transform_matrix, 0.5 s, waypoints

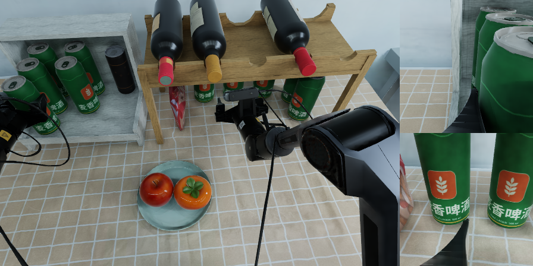R 535 -173 67, 96 8 -26, 9 -100 1, 81. L 518 364 155, 99 -6 -15, -6 -100 2, 65. Camera 13 -37 595, 62 -4 -79, -10 -99 -3
right matrix: 0.260 0.086 0.962 0.535 0.032 -0.996 0.080 -0.173 0.965 0.010 -0.261 0.067; gripper: 0.081
left matrix: 0.150 -0.061 0.987 0.518 0.012 -0.998 -0.063 0.364 0.989 0.021 -0.149 0.155; gripper: 0.065

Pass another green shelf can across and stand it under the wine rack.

right matrix: 0.243 0.202 0.949 0.504 0.052 -0.979 0.195 -0.152 0.969 0.002 -0.248 0.077; gripper: 0.082
left matrix: 0.039 -0.090 0.995 0.516 0.018 -0.996 -0.090 0.355 0.999 0.021 -0.038 0.232; gripper: 0.050
